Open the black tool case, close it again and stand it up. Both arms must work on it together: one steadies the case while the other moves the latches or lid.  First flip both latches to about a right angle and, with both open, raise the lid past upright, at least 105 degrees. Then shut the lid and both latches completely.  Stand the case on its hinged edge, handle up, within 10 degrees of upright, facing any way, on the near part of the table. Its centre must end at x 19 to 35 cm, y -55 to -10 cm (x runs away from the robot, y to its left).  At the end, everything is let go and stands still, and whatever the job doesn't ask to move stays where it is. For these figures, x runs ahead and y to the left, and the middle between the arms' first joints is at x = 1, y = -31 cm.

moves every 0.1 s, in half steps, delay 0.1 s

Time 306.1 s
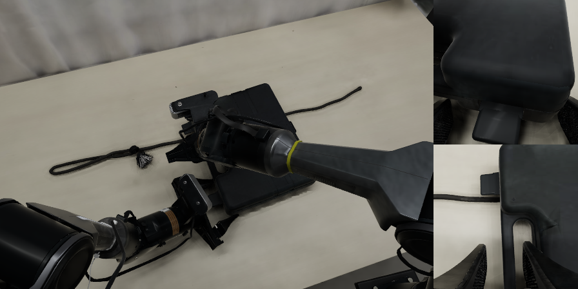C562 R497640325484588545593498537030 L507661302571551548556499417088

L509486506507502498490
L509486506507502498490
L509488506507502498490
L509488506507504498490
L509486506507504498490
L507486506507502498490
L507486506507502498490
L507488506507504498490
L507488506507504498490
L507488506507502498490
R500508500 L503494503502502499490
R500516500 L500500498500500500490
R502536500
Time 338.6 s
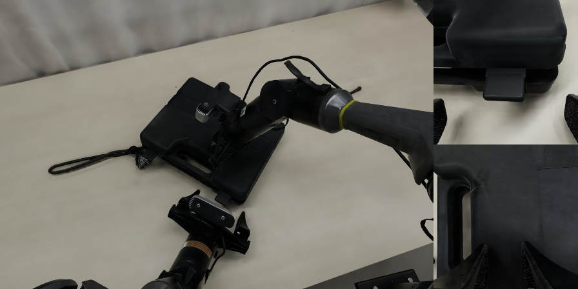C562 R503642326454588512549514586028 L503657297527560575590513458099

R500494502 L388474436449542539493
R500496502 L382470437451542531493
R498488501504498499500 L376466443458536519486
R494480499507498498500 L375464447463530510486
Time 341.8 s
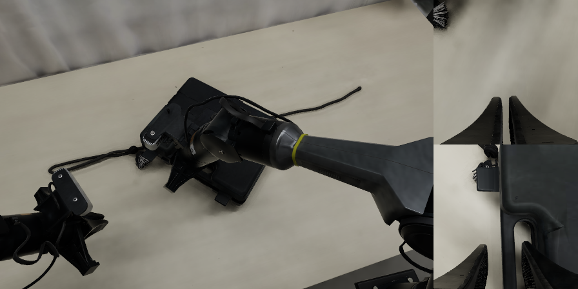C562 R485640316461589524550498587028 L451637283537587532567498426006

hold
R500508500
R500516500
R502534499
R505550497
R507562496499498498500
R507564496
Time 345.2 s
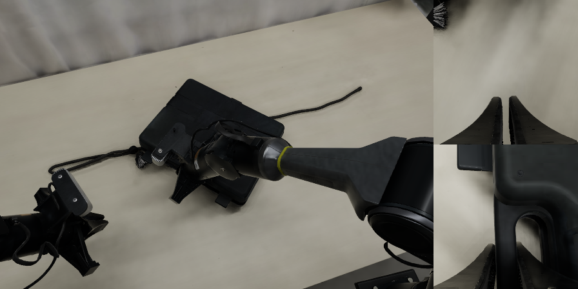C562 R485654315457587523548500588014 L451637283538587532567498426006

R494432525508520529490
R501444531507530520490
R507452532505534515490
R509460531505536512490
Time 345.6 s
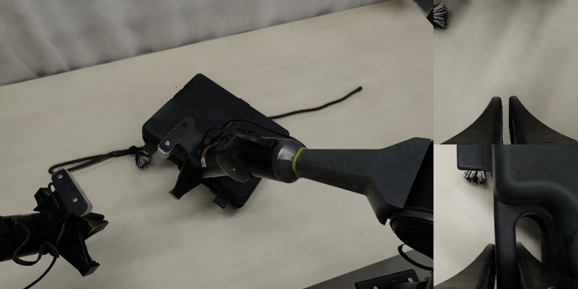C562 R486650316452583528556505583014 L451637283538587532567498426006

R510462527506536510490
R508462525506534510490
R513464524504534507490
R516468527503534505490
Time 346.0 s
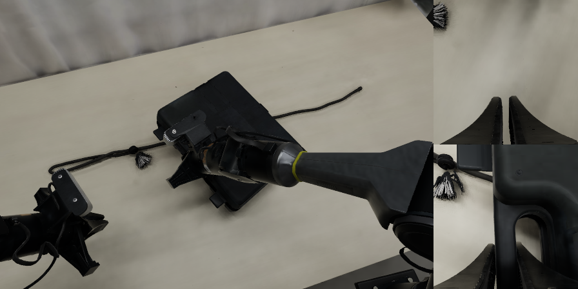C562 R489649321458582539575506566014 L451637283538587532567498426006

R520472529503534503490
R519474531502534500490
R516474535502534500490
R520482536501534496490
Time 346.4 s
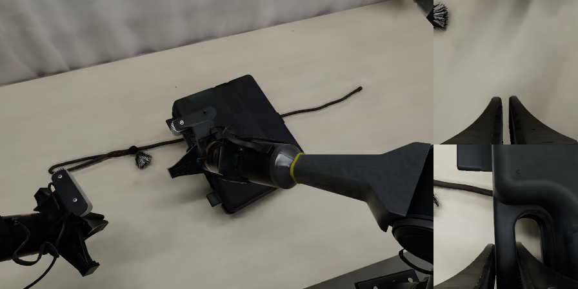C562 R492649324467583546587508549014 L451637283538587532567498426006

R527488535501532494490
R527508525497520485490
R527524517493510478490
R520522509493502480490
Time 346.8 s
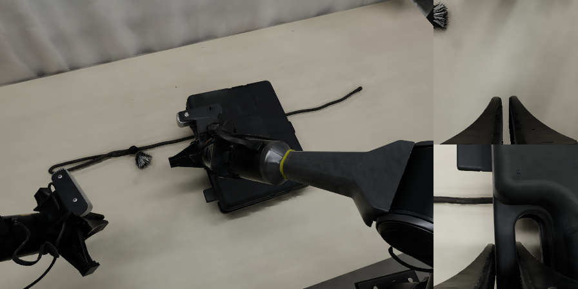C562 R495650327477585548594507534014 L451637283538587532567498426006

R516514504495498485490
R511498507498498491490
R511496507499498494490
R511496507501498494514
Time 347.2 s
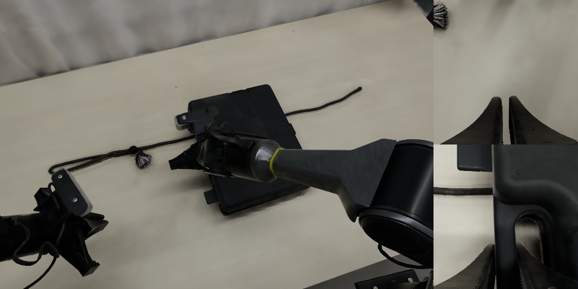C562 R496654327482588544594502534014 L451637283538587532567498426006

R511496507501498494507
R511496507501500494505
R515498506500500492500
R515498506499502494500
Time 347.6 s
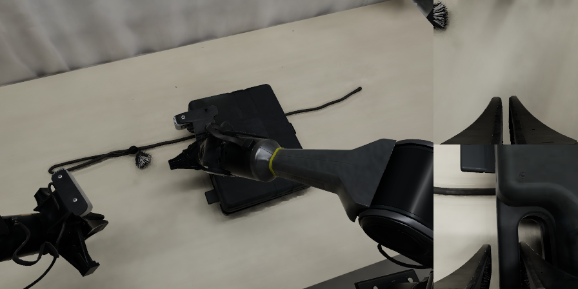C562 R496654327482588545594501535022 L451637283538587532567498426006

R515498506499500494500
R513500505
R513486505501498496500
R516472504500496498500
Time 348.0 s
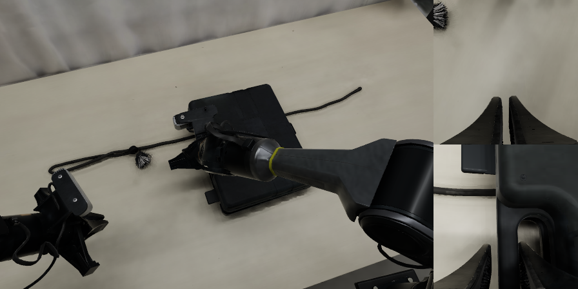C562 R496654327483588545593500536022 L451637283538587532567498426006

R520444501500484502500
R527420498501476502500
R543414492501464502504
R553420484500456500500
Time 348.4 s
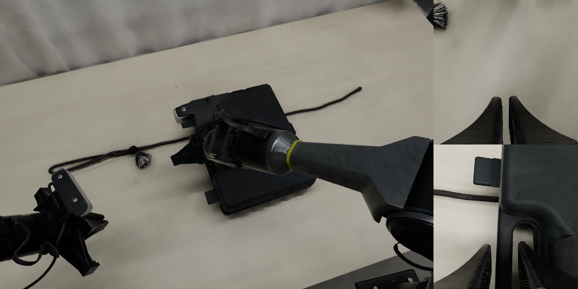C562 R497645327477587544589501545022 L451637283538587532567498426006

R572446476499450496500
R584468469499446494500
R589500464498446493500
R589522464498446491500
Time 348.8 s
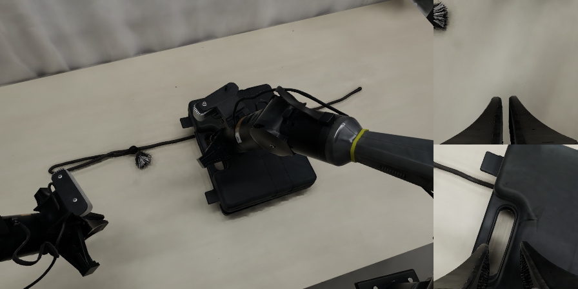C562 R508635324466587535573501568025 L451637283538587532567498426006

R573540468499448494500
R560548473501448494500
R537538484502460499505
R521526491504470501505
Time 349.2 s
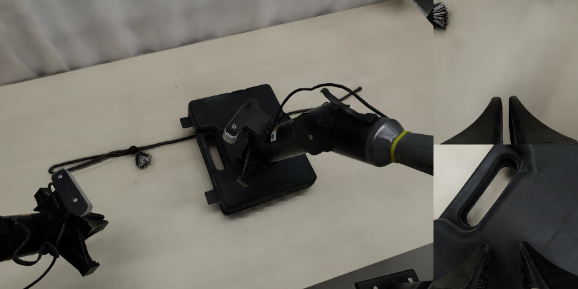C562 R519641319461589523550499587026 L451637283538587532567498426006

R511514497501486502500
R509510496
R509510496
R509510496
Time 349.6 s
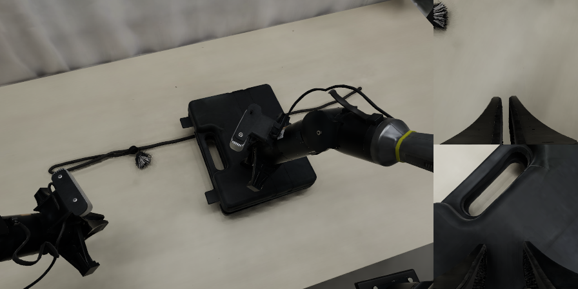C562 R519642318457588521541498591030 L451637283538587532567498426006

R509510496
R509510496
R509510496
R509510496
R507508496
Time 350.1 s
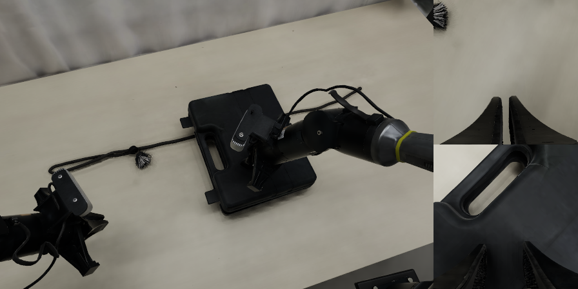C562 R520643318457588521541498591030 L451637283538587532567498426006

R503504497
hold
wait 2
R494510499
R488520499
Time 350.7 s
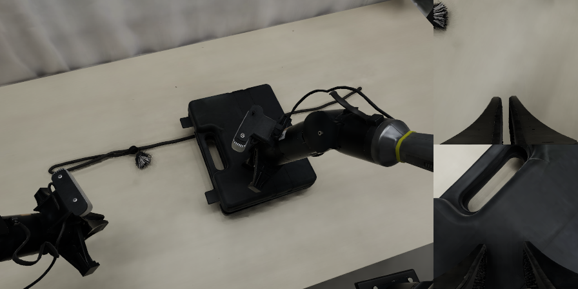C562 R520643318458588521542499591030 L451637283538587532567498426006

R491532494497498497500
R499546487493498494500
R506554477490496491500
R512560468486494488500
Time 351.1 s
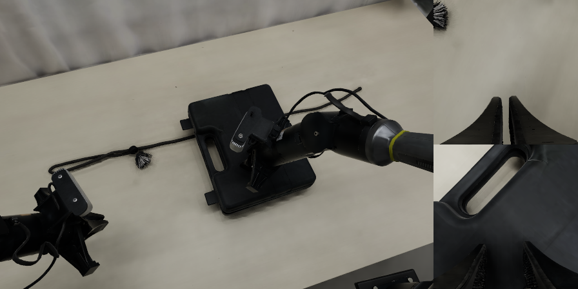C562 R519646319457588520543500590030 L451637283538587532567498426006

R519566457481494485500
R525572448478492482500
R525568448478492482500 L511500505500504502500
R524566450479492485500 L521498507500508502500
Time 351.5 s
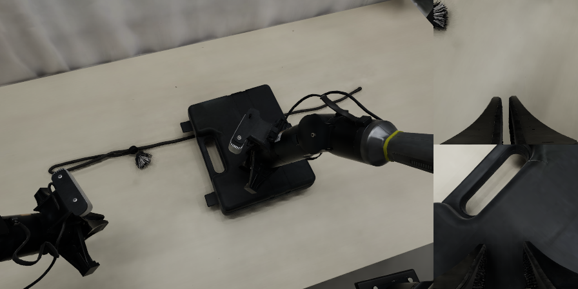C562 R519647319458588520543500590030 L451637283538587532567498426006

R523560454481492485500 L542498514499516504500
R523560456481492485500 L556498524499522506500
R513540470488494489500 L567502530498524508500
R505518487497496495500 L568504533498522508500
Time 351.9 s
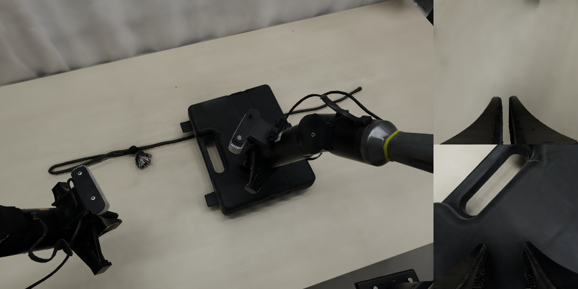C562 R519647319457588520542500591030 L459637284540587527560498420006

R501504494501498496500 L568506533500520508500
R498486500502498499500 L568508535500518508500
R506486501 L568510535500516508500
R514484503 L568512535502514509500
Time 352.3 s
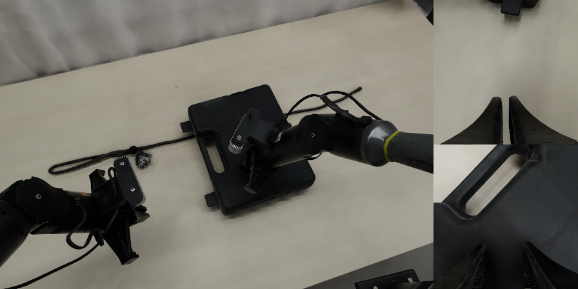C562 R519647319458588520543500590030 L471637287541589520549498413006

R529484507500496500514 L567516537502510509500
R546482515500498500514 L569518537502508509500
R552490517502498500516 L567522537502506509500
R549500512500498500510 L567524537502504509500
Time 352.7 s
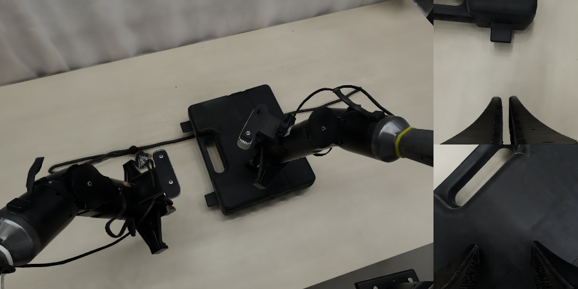C562 R524645321458588521542499591045 L482640291539591517542499409006

R536506505500496500507 L561530535502500511500
R522504501 L558532534502498511500
R511500498 L541528528502496509500
R503498497 L529522525503496505500
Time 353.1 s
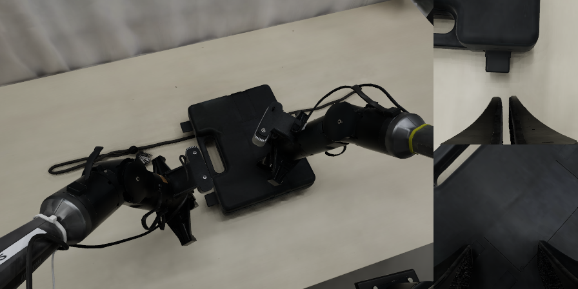C562 R530647323458588521542498591054 L491644294535593515541499409006

R501496494 L516512520
R499498494 L508506516
R499498494 L505502515
R499498494 L505500514
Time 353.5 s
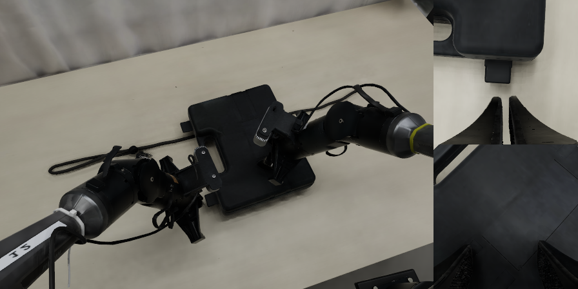C562 R530647323458588521542498591054 L494647295533593515543499410006

R499496494 L505500514
R499496494 L505500514
R501498494 L505500514
R501498494 L505500514
R499496494 L503502511
R499496494 L502502507
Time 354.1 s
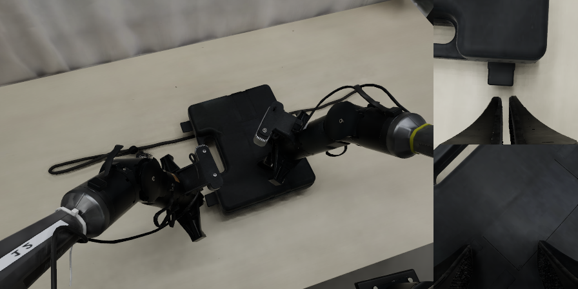C562 R530647323458588521542498591054 L494647296533593516543501410006

R499496494 L501502504
R499496494
R499496496
R501496496
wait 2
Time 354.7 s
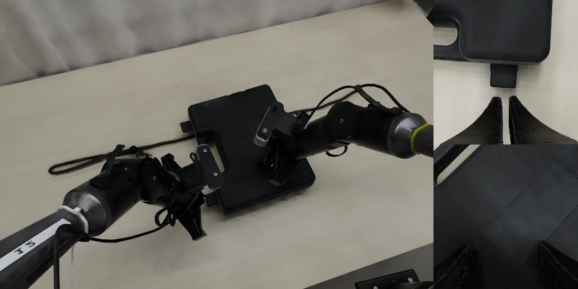C562 R530647323458588521541498591054 L495647297532593516543501410006

hold
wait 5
R505522489495500497500 L514508501
R508542477489498495500 L528518505
R512554468483496492500 L524528504
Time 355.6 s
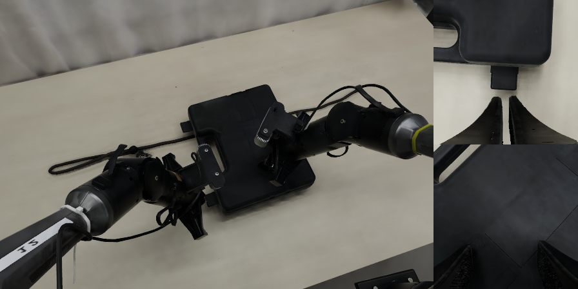C562 R531647322458588520541499591054 L496648297532593517542501409006

R514562460480494491500 L512532503
R512560460480494491500 L502536500498500501500
R513556464482496489500 L499538496
R513556464482496489500 L498538491
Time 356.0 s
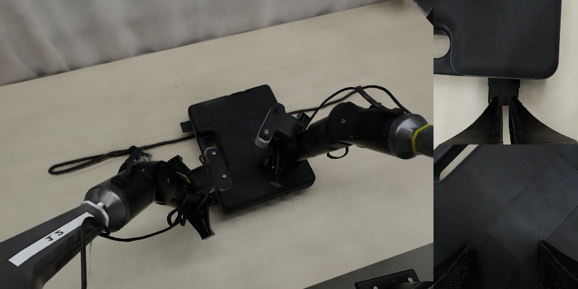C562 R531647322457588519541500591054 L498652298532593517543502410006

R513556464482496489500 L497536489
R513556464482496489500 L498534489
R511556462482496489500 L499536487494498501500
R511556462482496489500 L499534487493498502500
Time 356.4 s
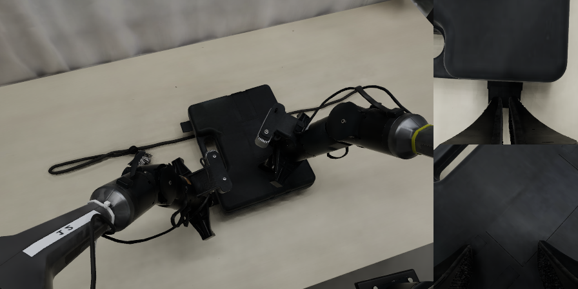C562 R531647322457588519541500591054 L498656299532593518542503409006

R509556461482494489500 L500532490493500502500
R510556459482494489500 L502534490
R510556459480494491500 L506534491
R508556457480494491500 L508532494496500501500
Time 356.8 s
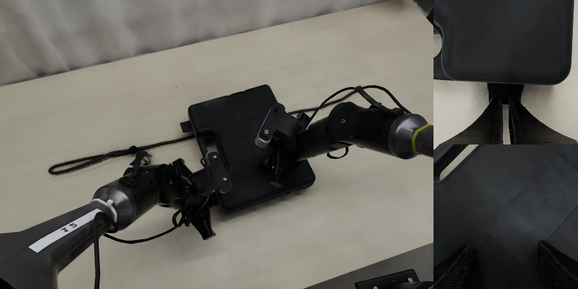C562 R531647322457588519541500591054 L499657299532593517542502409006

R508556457480494491500 L512530495
R507556454480494491500 L515524497498500500500
R507556454480492491500 L520516501
R507556454480492491500 L528504505502500499500
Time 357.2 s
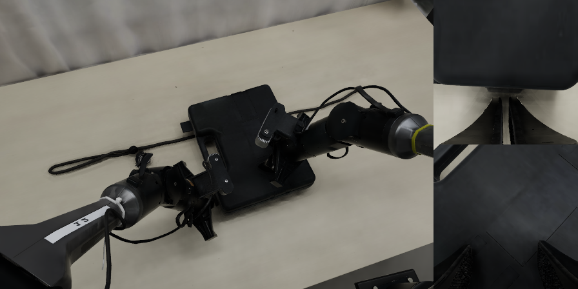C562 R531647322457588519541500591054 L499661299531594516543501410006

R507556454480492491500 L533498510
R507556454480492489500 L534494512505500497500
R507556454480494489500 L534488514505500495500
R507556454480494489500 L534486514506498493500
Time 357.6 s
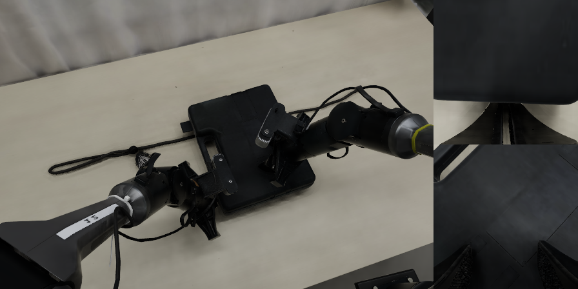C562 R531647322457588519541500591054 L500662300530594516542502409006

R505556454480494491500 L536484515508498494500
R505556454480494491500 L536484515508498494500
R505556454480494491500 L536484515508498494500
R502522484493498494500 L512486501503498495500
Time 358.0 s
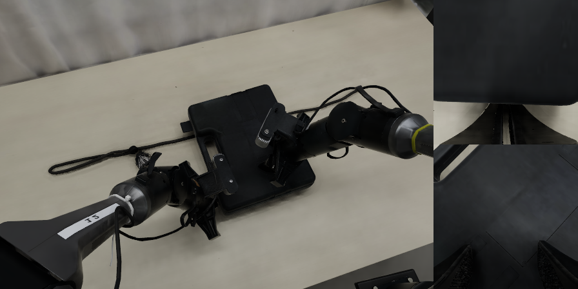C562 R531647322457588519541500591054 L500662300530594515542502409006

R497488514506502499500 L490488489501498496500
R497492512 L477480484
R498496508 L463472481
R497498505 L462460489502500492500
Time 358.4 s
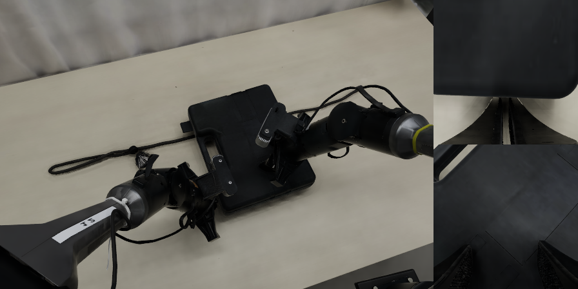C562 R531647322458588520542500591054 L500661298531594516542502409006

R495498505 L464452497502500490500
R495498505 L461442536504500484500
R495498505 L455438567505500481500
R495498505 L453446602505500481500
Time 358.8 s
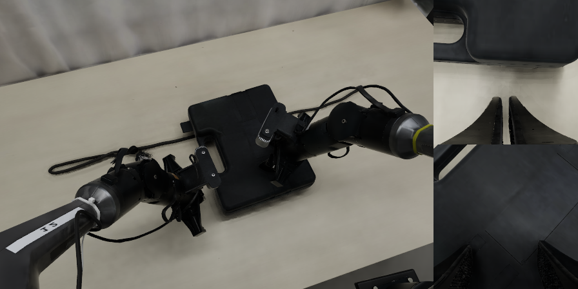C562 R531647322458588520542500591054 L494655301534592519543503410006

R493498504 L459456620507502481500
R493498502 L462478623504502484500
R495498505 L465490621501502486500
R495498505 L469494614499502487500
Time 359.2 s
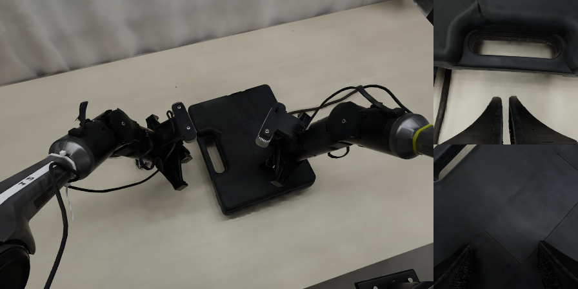C562 R531647322458588520542500591054 L486647324544587525544504410006

R495498505 L470496606498502489500
R495498505 L477498577498504491500
R495498505 L482500549497502495500
R495498505 L491500519
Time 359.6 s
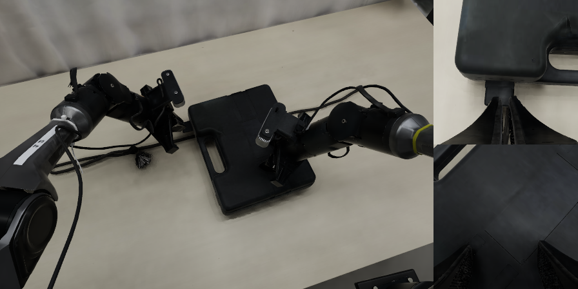C562 R531647322458588520542500591054 L482648342548584526543503410006

R495498503 L495500503
R497498503 L497498495
L497498495
L497498495
